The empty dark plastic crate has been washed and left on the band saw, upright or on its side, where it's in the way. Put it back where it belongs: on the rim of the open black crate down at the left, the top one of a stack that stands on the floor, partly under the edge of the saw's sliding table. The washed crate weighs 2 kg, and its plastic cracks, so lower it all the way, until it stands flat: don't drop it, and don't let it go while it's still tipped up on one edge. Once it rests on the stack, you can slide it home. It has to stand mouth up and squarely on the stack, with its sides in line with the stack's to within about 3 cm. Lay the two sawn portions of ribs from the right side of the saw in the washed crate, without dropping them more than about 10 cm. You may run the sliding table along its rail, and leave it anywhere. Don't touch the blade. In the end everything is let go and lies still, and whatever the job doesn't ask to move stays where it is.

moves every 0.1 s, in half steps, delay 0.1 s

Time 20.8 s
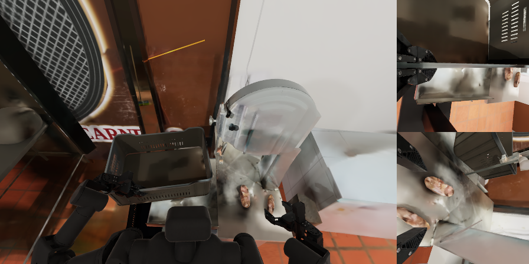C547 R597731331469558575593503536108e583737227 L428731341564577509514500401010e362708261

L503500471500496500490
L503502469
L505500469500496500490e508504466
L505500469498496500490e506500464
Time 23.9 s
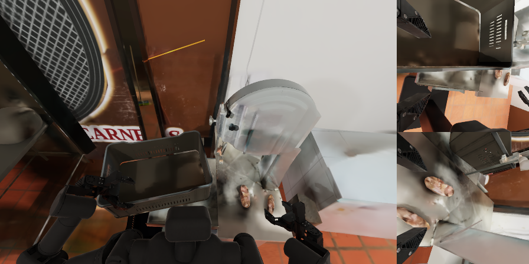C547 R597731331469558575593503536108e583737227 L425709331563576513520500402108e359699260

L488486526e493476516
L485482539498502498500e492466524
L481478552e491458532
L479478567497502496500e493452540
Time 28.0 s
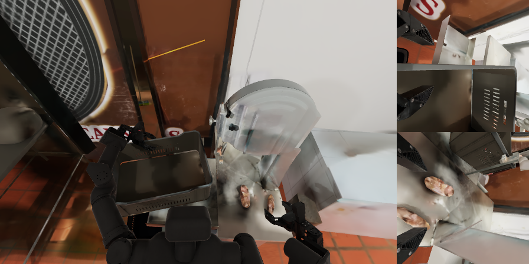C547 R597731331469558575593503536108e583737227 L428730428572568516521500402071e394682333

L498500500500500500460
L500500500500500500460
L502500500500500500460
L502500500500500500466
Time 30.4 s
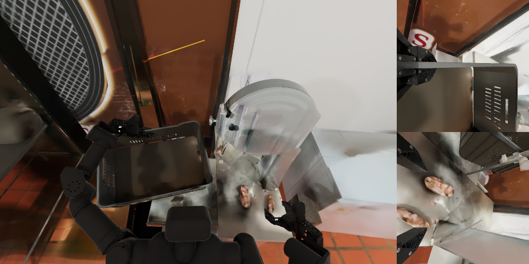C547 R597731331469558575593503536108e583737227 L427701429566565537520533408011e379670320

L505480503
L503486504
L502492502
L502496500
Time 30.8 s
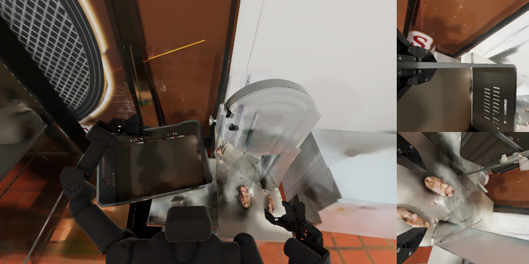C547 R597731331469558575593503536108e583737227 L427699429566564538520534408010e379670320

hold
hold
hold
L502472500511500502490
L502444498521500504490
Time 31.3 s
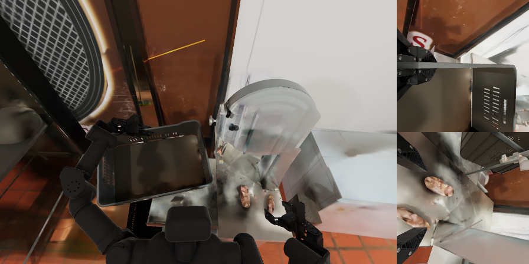C547 R597731331469558575593503536108e583737227 L428698429567564539520535408010e379670319

L498428498527500505490
L495430497527500505490
L500436490528500507490
L502436487528500507490
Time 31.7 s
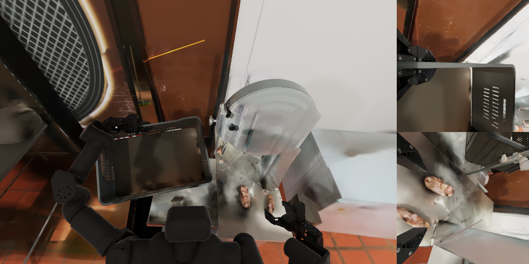C547 R597731331469558575593503536108e583737227 L428685428565558549518551416011e375668314

L500440488528498507490
L498444486528498507490
L500450486530500507490
L500454486530500507490
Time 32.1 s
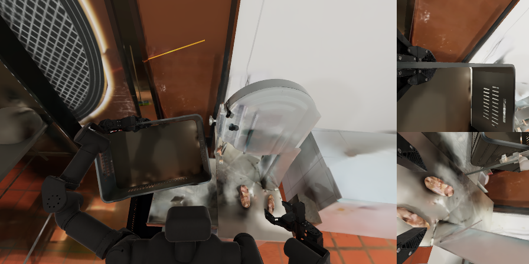C547 R597731331469558575593503536108e583737227 L429672425562549561515569430011e370667306

L499458484528498507490
L499458482528498507490
L494456487527498505490
L484452493525496506490
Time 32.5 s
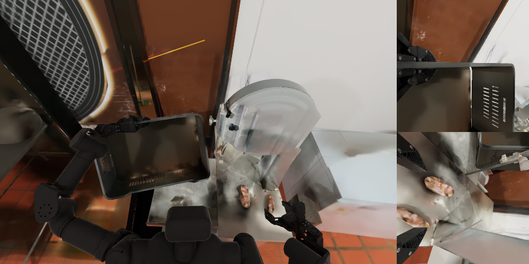C547 R597731331469558575593503536108e583737227 L429665422560539570512582444010e366669301

L468446504523490506490
L457440512519486505490
L448438515517482503490
L443436512516480501490
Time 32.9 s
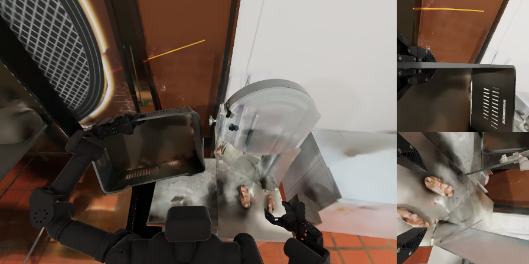C547 R597731331469558575593503536108e583737227 L424659423554535577512587453010e365669298

L439436513514478502490
L441440510513478502490
L464454504511488502490
L488468500508496501490
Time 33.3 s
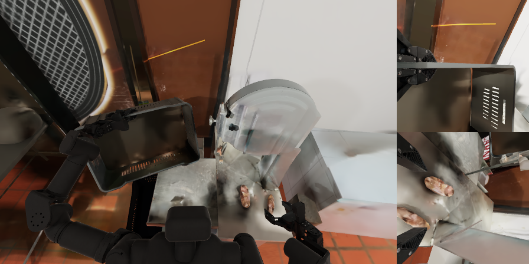C547 R597731331469558575593503536108e583737227 L412651425541531586516590460010e364669296

L500478500506500499490
L498478500
L496478501506498501490
L496480501506498501490
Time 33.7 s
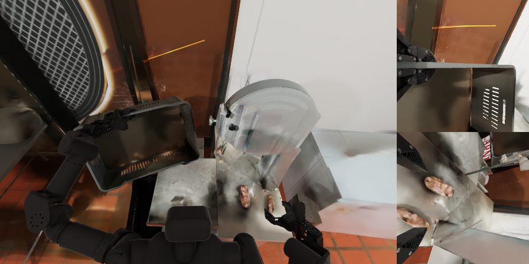C547 R597731331469558575593503536108e583737227 L412651425542530585516590460010e364669296

L498482500
L500488500
L500494500
hold
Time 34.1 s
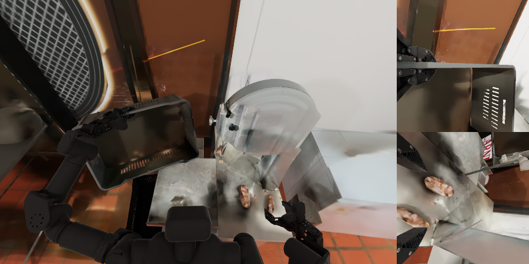C547 R597731331469558575593503536108e583737227 L412648425542528586516591462010e364668296

hold
L495502505500496500490e500502500
L478512516500490498490e501504504
L453530531497480496490e501510506
L426550543493468497490e502516510
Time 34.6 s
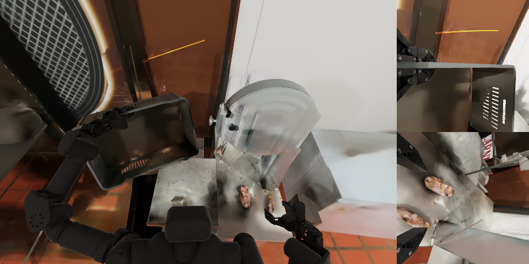C547 R597731331469558575593503536108e583737227 L409649427538527589519591464010e364669296

L405562547493460497490e500520512
L390568544495454497490e500524512
L378572532496450499490e500528512
L363576520496448501490e500530512
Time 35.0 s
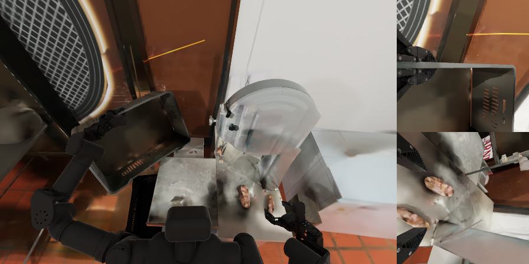C547 R597731331469558575593503536108e583737227 L388660436510529595533589469010e364673298

L358574502496446503490e500532510
L357568484499444504490e502532510
L365560469499446506490e501532506
L381552458499452508490e501530504
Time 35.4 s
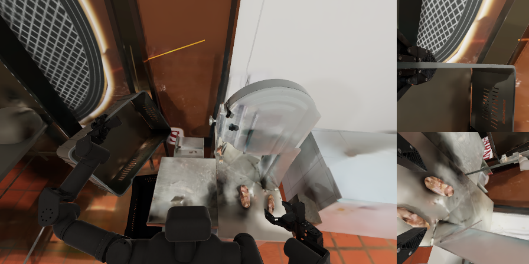C547 R597731331469558575593503536108e583737227 L357673435471531591543589483010e365679300

L398544453499458508490e500528502
L419532453502466510490e500524500
L442520461502474510490e500518500
L467508475501486508490e500510500
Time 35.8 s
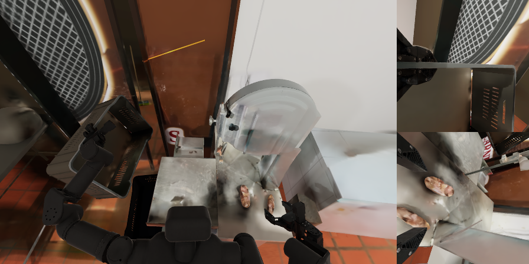C547 R597731331469558575593503536108e583737227 L336682425445530578543590496010e365683301

L488498490501494506490e500504500
L500492500
L502490500
L500492498
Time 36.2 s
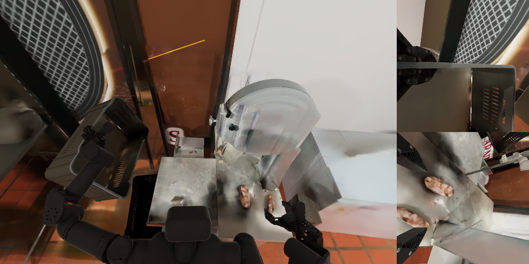C547 R597731331469558575593503536108e583737227 L334683423442530576543590498010e365684301

L498492498
L498492498
L496494499
hold
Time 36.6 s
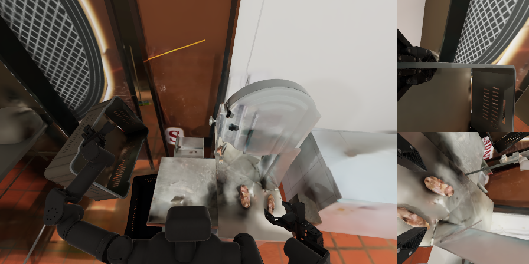C547 R597731331469558575593503536108e583737227 L334682423441528576541591498010e365684301

hold
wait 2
L502504502e500500500
L507516507498502500490e500504500
L515534514498504502490e500510502
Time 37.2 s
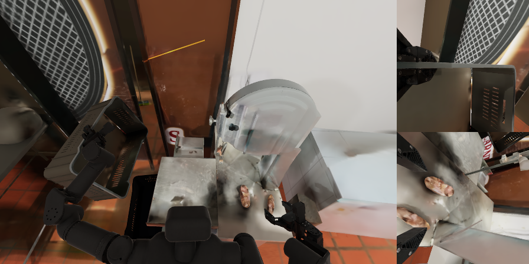C547 R597731331469558575593503536108e583737227 L334683423441527576540592498010e365685301

L524556520498506502490e502518502
L532574523498508500490e503524504
L541588523498508500490e503530504
L546602520498508500490e505534503
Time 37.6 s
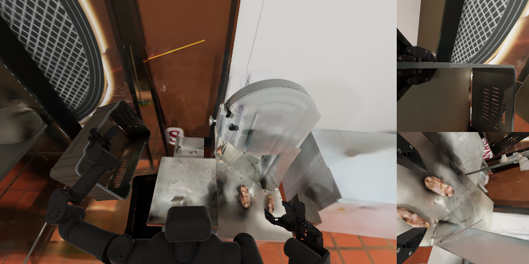C547 R597731331469558575593503536108e583737227 L338693427443526578538593497010e365688301

L547614514498508500490e504538499
L548624506498508498490e503540495
L548632498499506496490e503544493
L548636485499504494490e504546489
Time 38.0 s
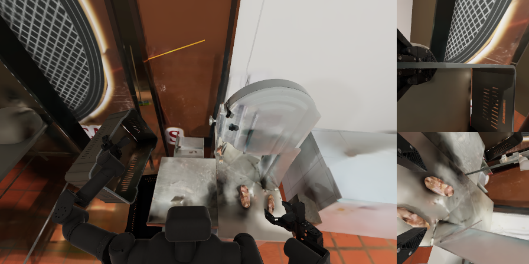C547 R597731331469558575593503536108e583737227 L349718429447525581537593495010e366697301

L546636472499502494490e504546485
L541636458501498494490e503546481
L535634445501494492490e504546477
L529628434499492492490e504544475
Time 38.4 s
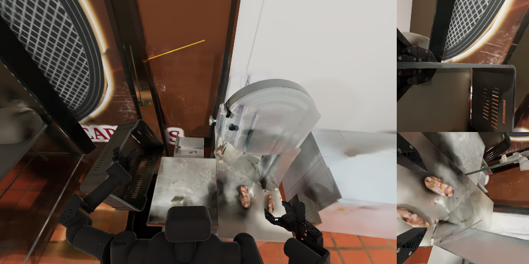C547 R597731331469558575593503536108e583737227 L357744422447526581540591497010e367706298

L521622425499490492490e503540471
L516614418497488492490e503538469
L509602411497486492490e502534467
L506592408497484494490e502530467
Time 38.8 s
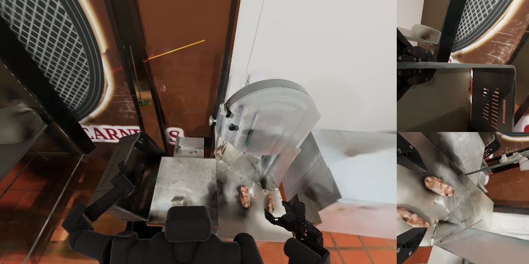C547 R597731331469558575593503536108e583737227 L361766406442528577544590501010e368713292

L503580410495482497490e503528469
L499568415495484497490e503524471
L497558423495486497490e501518471
L497546436496488499490e500514478
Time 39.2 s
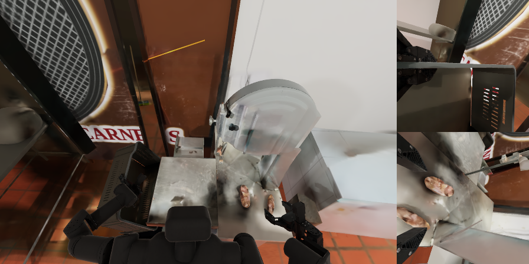C547 R597731331469558575593503536108e583737227 L361777392435529570545589504010e368718287

L497534450496490499490e501510484
L498520468496494499490e500504490
L501510484e499502496
L501504492
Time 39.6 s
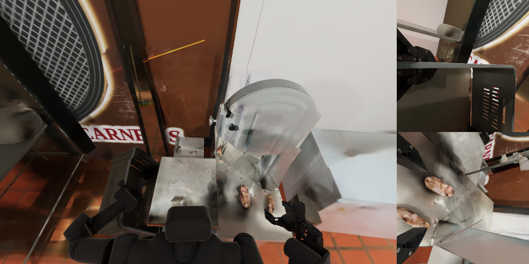C547 R597731331469558575593503536108e583737227 L361782384432531566545589505010e368720284

L499504494
L497506492
L499508492
L499506494
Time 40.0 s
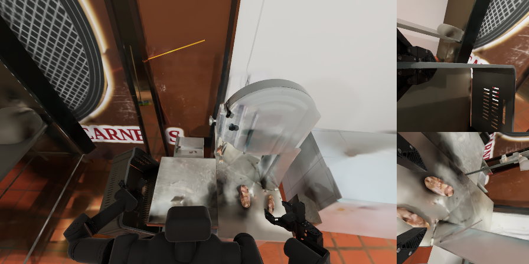C547 R597731331469558575593503536108e583737227 L361783383432531566545589505010e368720284

L497502496
hold
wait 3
L496512499501500496490
L493522495501500494490
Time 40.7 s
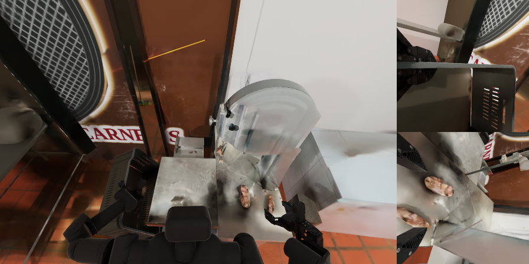C547 R597731331469558575593503536108e583737227 L361783383432532566546589505010e368719284

L491530493501500492490
L488532490501500492490
L488532490501500492490
L490532492499500492490e493484505
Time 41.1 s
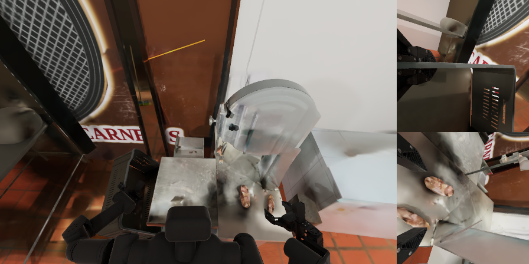C547 R597731331469558575593503536108e583737227 L359789382434535566552585507010e367718283

L490532492499500492490e491482508
L493522495
L486512498501500496490
L479512498501500492490
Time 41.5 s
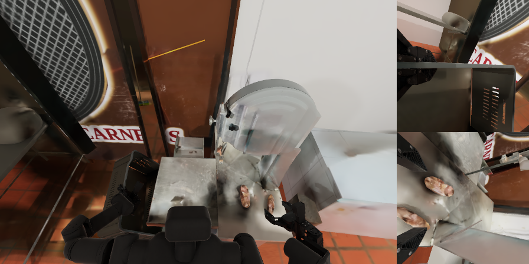C547 R597731331469558575593503536108e583737227 L357793381435538566555583507010e366716283

L473514495499500492490
L470516493499500492490e488472502
L468516493499500492490e488472502
L471516495499500492490
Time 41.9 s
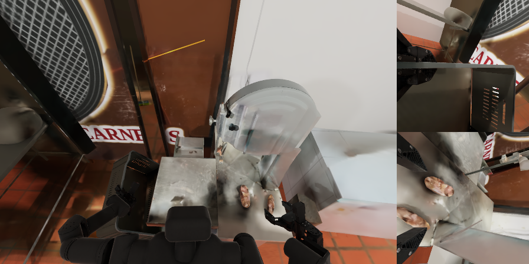C547 R597731331469558575593503536108e583737227 L352794380437541566559580507010e364712282

L472516493498498490490
L472518491498498490490
L472520491498498490490
L472522491498498490490
